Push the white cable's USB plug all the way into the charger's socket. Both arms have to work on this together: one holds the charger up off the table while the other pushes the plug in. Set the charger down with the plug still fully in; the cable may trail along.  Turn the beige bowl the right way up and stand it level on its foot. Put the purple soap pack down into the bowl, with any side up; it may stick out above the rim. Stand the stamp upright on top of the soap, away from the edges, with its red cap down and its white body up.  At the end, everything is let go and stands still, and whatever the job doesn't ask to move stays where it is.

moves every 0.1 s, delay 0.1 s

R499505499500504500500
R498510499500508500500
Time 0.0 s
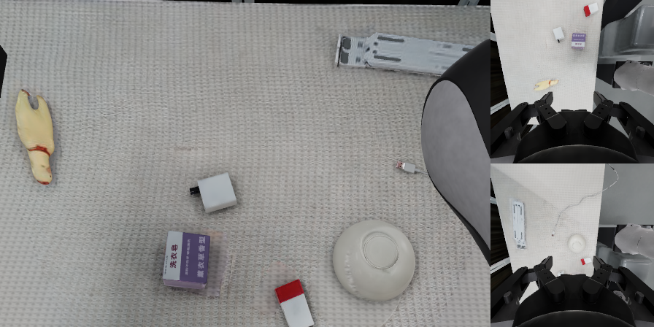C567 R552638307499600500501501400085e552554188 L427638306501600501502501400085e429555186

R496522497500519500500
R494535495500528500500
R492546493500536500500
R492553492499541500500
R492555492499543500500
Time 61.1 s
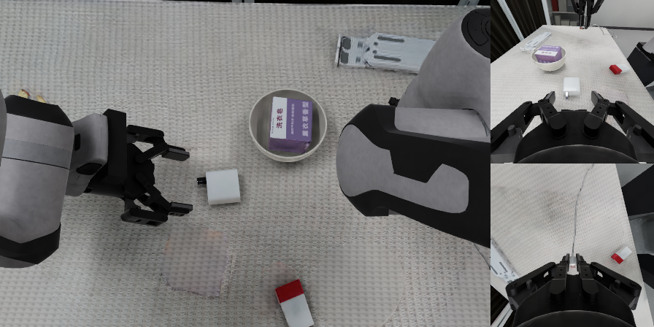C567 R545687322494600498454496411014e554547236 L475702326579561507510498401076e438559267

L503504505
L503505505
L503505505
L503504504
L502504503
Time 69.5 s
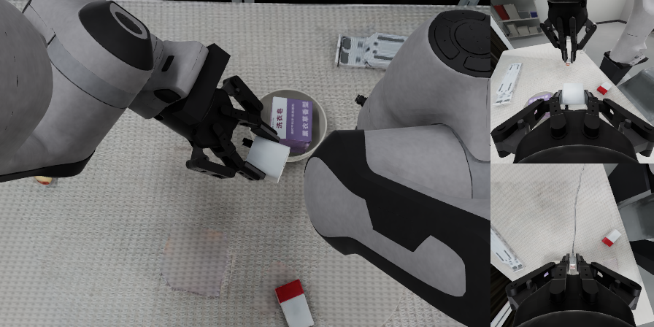C567 R532677319492600505448500415014e556546223 L504677327573562470461501408046e442556260

R498500495 L536502501498515501490
R498500495 L528508498497509502490
R499500495 L520509497497504502490
R499500496 L514508497497502501490
R500499497 L509506499
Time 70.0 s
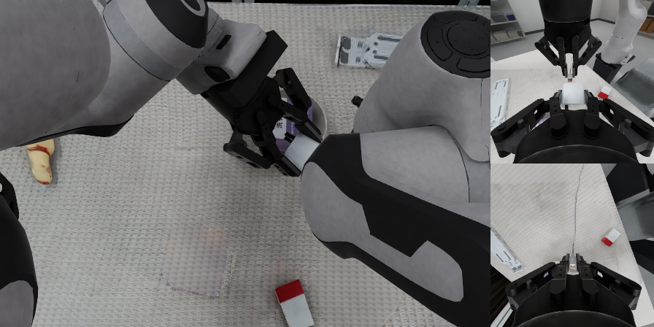C567 R531677318493600505447500415014e556546223 L515675326567562459446501416046e447559264

R501499498 L507505501
R502499499 L506505502
R502499499 L506505502
R502499499 L506505502
R501498499 L505504502
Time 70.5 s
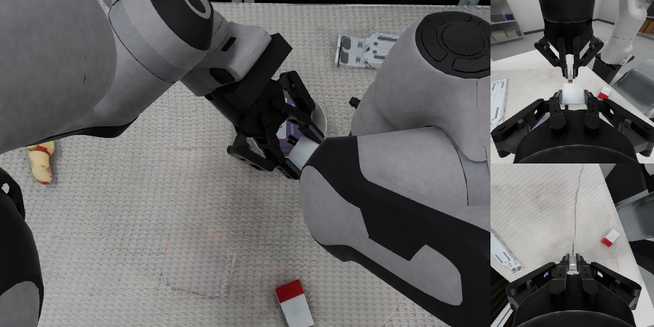C567 R531677318494600504446500416014e556546223 L516676325566562458446500416046e447560264

L503503503
L500501502
L499499502
L498498501
L499497500
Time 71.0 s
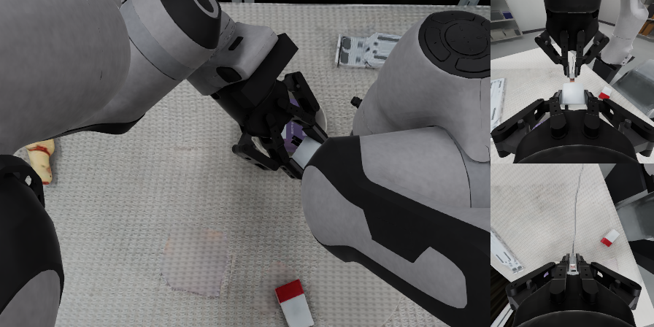C567 R531676318494600504446500416014e556546222 L517677326566562457445499416046e449561266

L500498499
L501498498
L501498498
L501498499
L500498499
L500498499
L500498499
R500501501 L500498499
R499501501
R498502501
R497503501500500501490
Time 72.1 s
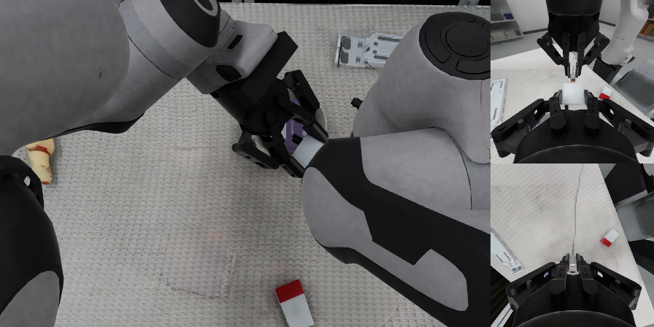C567 R531677318494600504446500416014e557546222 L518677326566562457446499416046e449561265

R496503502 L499500498
R495504502 L498501498
R495504503 L499501498
R495505503
R495505504
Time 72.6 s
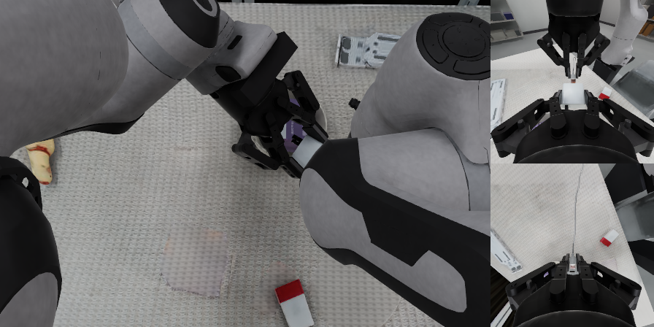C567 R530677317493600504447500415014e557546222 L517676326566561457446499416046e448561265

R495505505
R495505505
R495505506
R494505506
R494505506
R493504507
R493504507
R493504508
R493504508
R493504509500503502490
R493504509500503502490
R493504509500503502490
R493505509500503501490
R493505508500503501490
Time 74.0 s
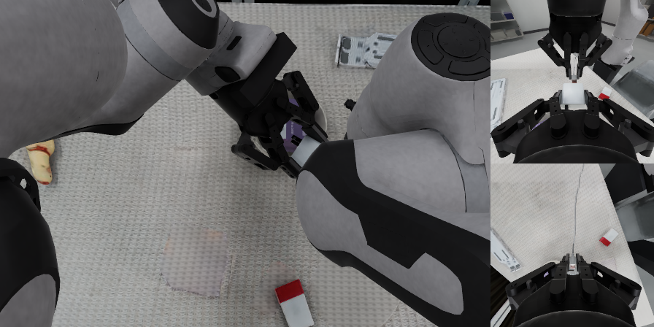C567 R529676317493600504448500415014e556546222 L517676326566562457446499416046e448560265

R494505507
R496506506
R497505504
R498503503
R498501501
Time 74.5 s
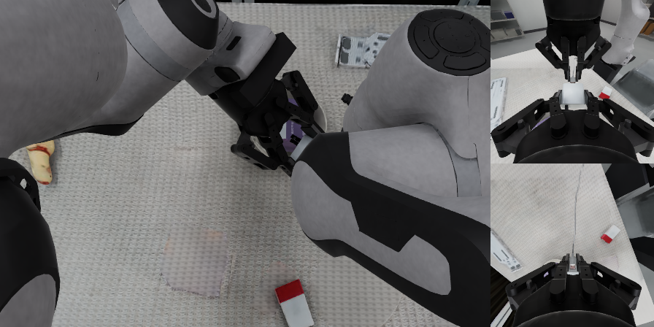C567 R528678319492600504446500416014e555546225 L517677326566562458447499416046e448561265

L501498498
L502497498
L502497498
L502497498
L502497498
L502497498
L502497498
L502497498
L502497498
R497498503501499501490 L505496495
R493496506503498502490 L509495492498502500490
R489494510504498502490 L513494489498502499490
R485492513505498503490 L518493485497503498490
R482490516506498503490 L522492481496503498490
R478488519507498503490 L527491477496504497490
R474486521507497503490 L531490473495504497490
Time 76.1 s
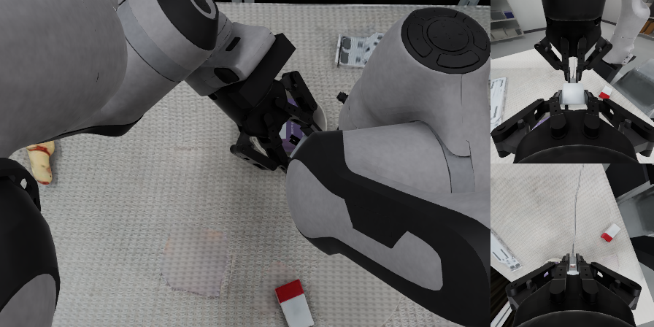C567 R527678320492600505445500416014e555546225 L517677326566562458446499416046e448561265

R471484524508497503490 L535490470494505496490
R471484524507497502490 L535490470494505496490
R472483525506498501490 L535490471494505497490
R472483525505498499490 L535490471495504497490
R472483525505498498490 L534491472495504497490
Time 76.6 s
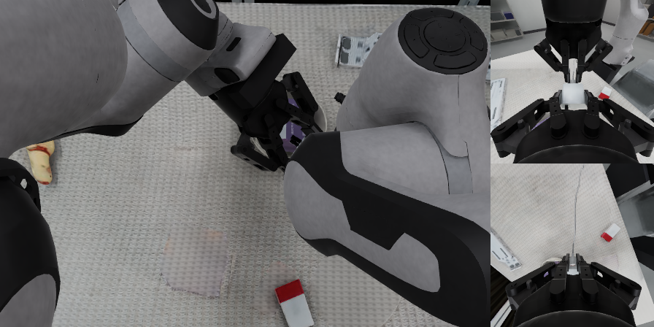C567 R526677320492600505446500416014e555546225 L517677326566562457446499416046e448561265

R473483525504498497490 L534491472495504497490
R474484524504498497490 L533492473495504497490
R475485524505498500490 L533492473495504497490
R475485525507497502490 L533492474495504497490
R475486525508497504490 L533492474495504497490
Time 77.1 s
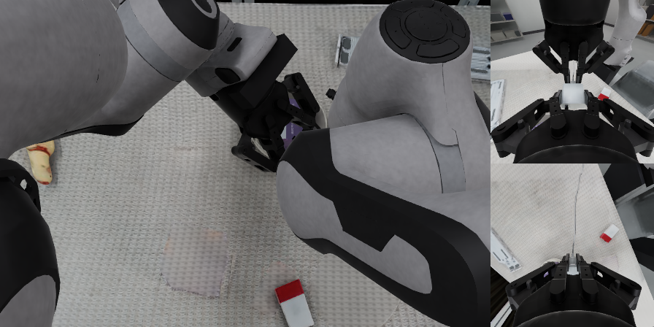C567 R526677320496600503445500416014e554546226 L517676325566561456445499416046e448560265

R475486525508497505490 L533492474495504497490
R475486525509497505490 L533492474495504497490
R475486525509497505490 L533492474495504497490
R475486525508497504490 L533493474495504497490
R475486525507497503490 L533493474495504497490
R475486525507497502490 L533493474495504497490
R475485525506497501490 L533493474495504497490
R475486525506497502490 L533493474495504497490
R475486525507497503490 L533493474495504497490
R480490520505497502490 L523495482497502499490
R485494516503498501490 L513497491499501500490
R490497512501498500490 L507498496500500501490
R495500507500498500490 L501500501501499502490
R499502504499498499490 L498501504
R503503501 L495501507502499502490
R501502502 L497501504
R500501504 L499500503
R500501504 L499500503
R500501504 L499500503
R500501504 L500500502
R500501504 L500500502
R500501503 L500500502
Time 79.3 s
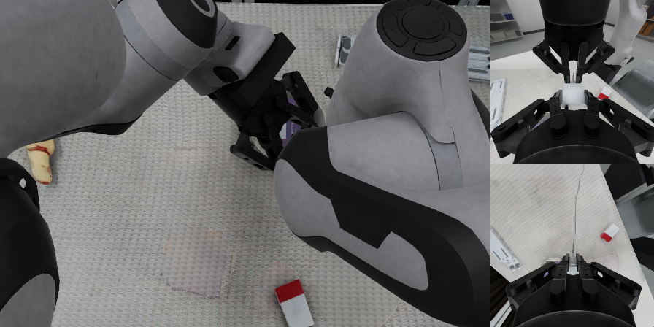C567 R526677320496600503446500416014e554546227 L517676326566561457446499416046e448560265

R500501502
hold
hold
hold
hold
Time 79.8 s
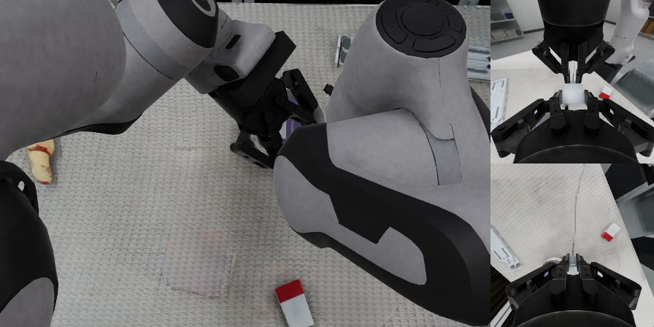C567 R526677321496600503446500416014e553546227 L517676326566562458446500416046e448560265

hold
hold
hold
hold
R500501500499498500518
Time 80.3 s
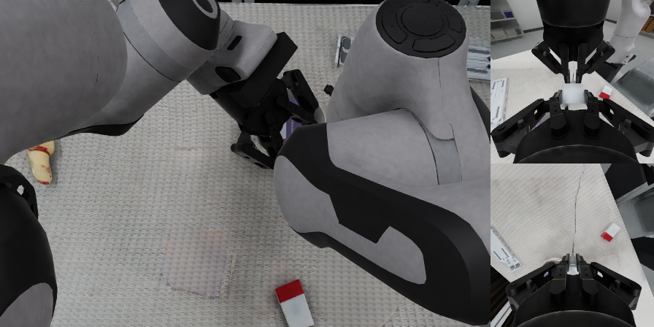C567 R526677321496600503445500416014e553546227 L517676326565563458446500416046e448560264

R500501500499498500518
R500501500499498500518
R500500500500499500508 L498502501
L497503503
R499498500 L497504503
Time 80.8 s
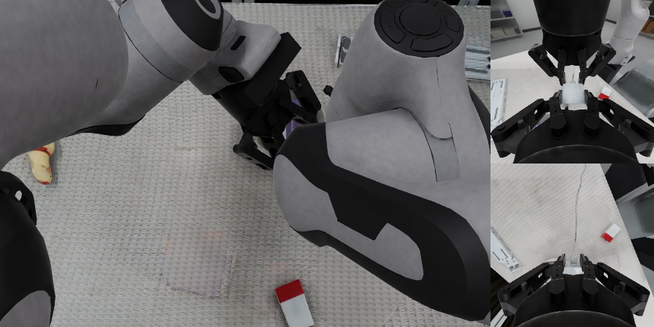C567 R526678321496600502446500416032e553546228 L518676325565563458446499416046e448560263

R499498500 L497504503
R499498500 L497504503
R499498500 L497504503
R499498500 L497503503
L498503502
R503494499 L499503502
R506490497 L500503502
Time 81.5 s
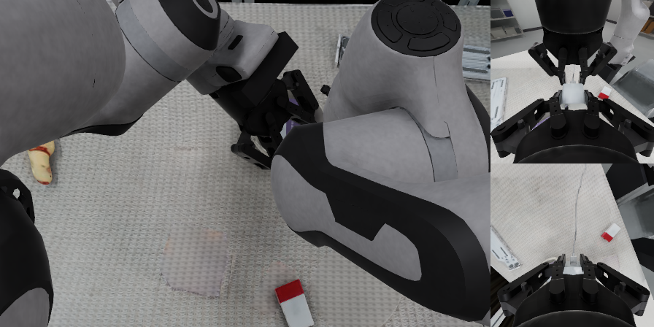C567 R525677321496600502447500415032e553546228 L517676326565563458446499416046e448560264

R511481492 L497508500499498499490
R515472487499502500500 L495512498499496499490
R513477474499508499500 L488524493500492499490
R510485463499513499500 L481534490501487500490
R502507448498522498528 L474542487502484500490
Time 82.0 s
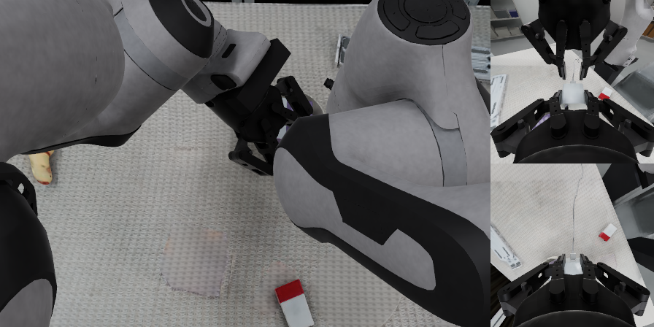C567 R525673320496600501445499417032e554546224 L516680325568562461452498413046e448560264

R494526435497529497528 L470546484502482501490
R489540428496533496525 L469546483501482501490
R486546428497535496512 L470545484501482501490
R487547432498534496500 L476541488501485501490
R488547436499534496500 L481538492502489501490
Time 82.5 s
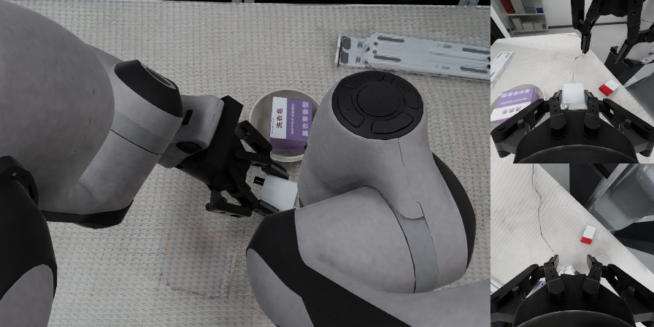C567 R518684299499600497420497440060e553546218 L506697319576561478474498403046e448561266

R491545449499528497500 L489531497502494501490
R494545459499522497500 L495526501
R499538475498514498500 L498519503
R502531485498509499500 L500514505
R503521492498506499500 L501509507
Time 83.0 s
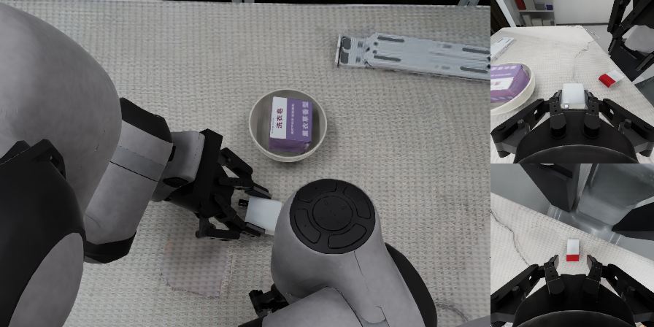C567 R514698283501600497407500463060e548546222 L502708316577562484482498402046e450564270

R503513495499505499500 L502506509
R503507497499505499500 L503504509
R503504498500504499500 L503503509
R503503498500504499500 L502503508
R503503498500503499500 L502503507
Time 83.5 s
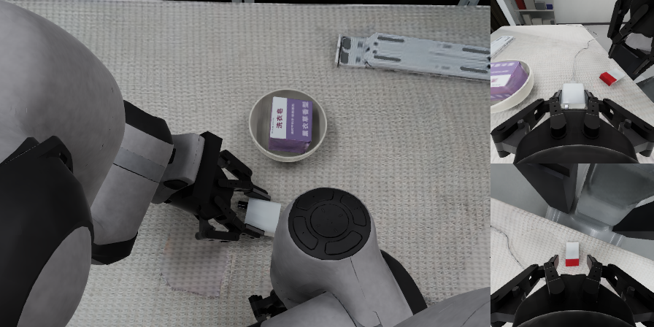C567 R514701282501600495406499466060e546546227 L502709316577562485482498402046e450565271

R503503498 L502503507
R504503499 L502503506
R504502499 L502502505
R504502499 L501501503
R503501499
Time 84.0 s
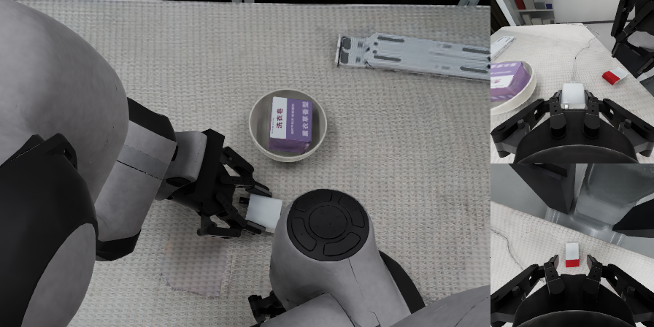C567 R514702282501600495405500468060e545546228 L502710318577562485481499402046e451566272

hold
hold
hold
hold
hold
hold
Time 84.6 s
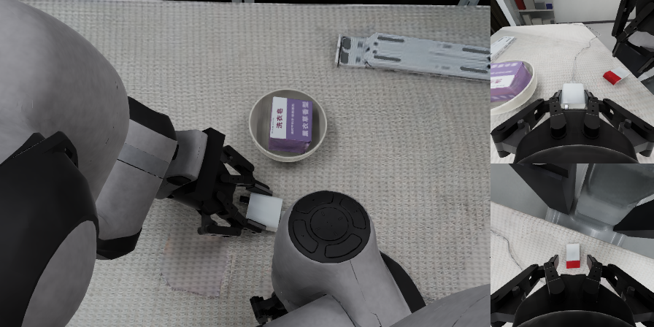C567 R514702282502600495405500468060e545546228 L502710318577562485482500402046e451566272

hold
hold
hold
R500502501 L500499498500500500524
R500505501 L500499498500500500524
R500513500 L497495499500500500524
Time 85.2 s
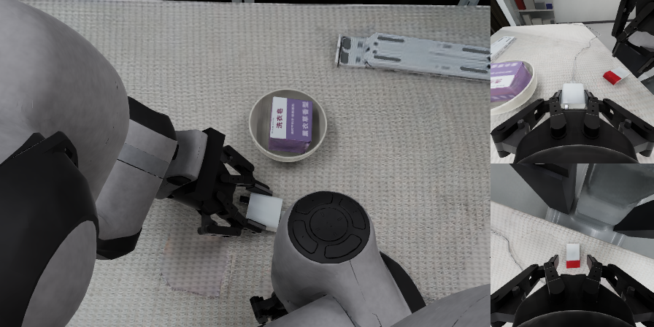C567 R514702282502600496405500468060e545547229 L502710318577562485482500402049e450566272

R499520499 L494490500500500500519
R498524498 L486479504500500500508
R498527498 L478467508
R497524498 L472455521
R497520499 L468446531
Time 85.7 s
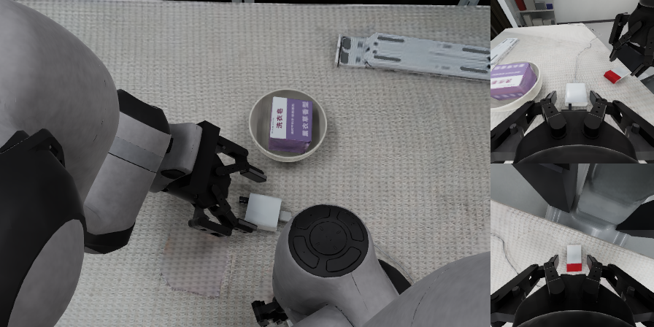C567 R515707282502600497406501467060e543548236 L499707321577563486481501402070e448565271

R496515501 L468442543
R496510504 L470442553
R497506506 L473447556497501500500
R498504507 L475452556497501500500
R498503506 L481465544496501501500
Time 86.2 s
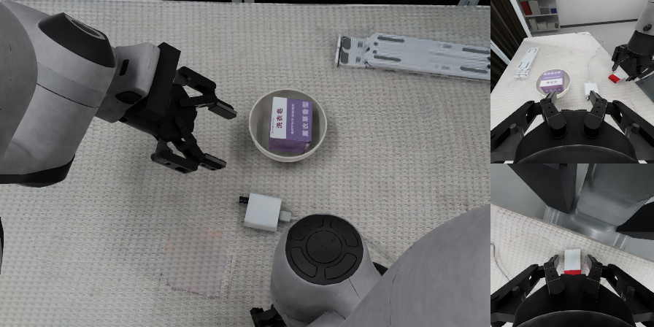C567 R515711280502600496406501467060e541549243 L488686340577562488483503402070e441559266

R499503505 L485475532496502501500
R499503505499500500460 L491489516496502501500
R499503504499500500460 L495499506495502501500
R499503503499500500460 L497505500495502502500
R499503501499500500460 L497505497495502502500
